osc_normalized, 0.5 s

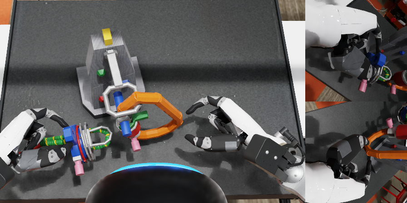R 298 -79 117, 8 93 -35, 100 -8 2, 41, tips 5 72 184, -5 130 181, -14 82 116, -32 84 115, -51 89 116. L 260 138 162, 21 -90 -37, -97 -23 1, 25, tips -3 -77 183, -12 -121 179, -21 -81 116, -38 -83 114, -56 -87 113. Camera 2 17 861, 42 -3 -91, -1 -100 3

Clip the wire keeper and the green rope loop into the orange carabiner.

[0.001, -0.002, -0.001, -0.004, -0.002, -0.002, 0.16, 0.000, 0.000, 0.000, 0.000, 0.000, 0.000, 0.000, 0.000, 0.000, 0.000, 0.000, 0.000, 0.000, 0.000, 0.000, 0.007, 0.009, 0.001, 0.007, -0.006, 0.004, 1.00, 0.000, 0.000, 0.000, 0.000, 0.000, 0.000, 0.000, 0.000, 0.000, 0.000, 0.000, 0.000, 0.000, 0.000, 0.000]
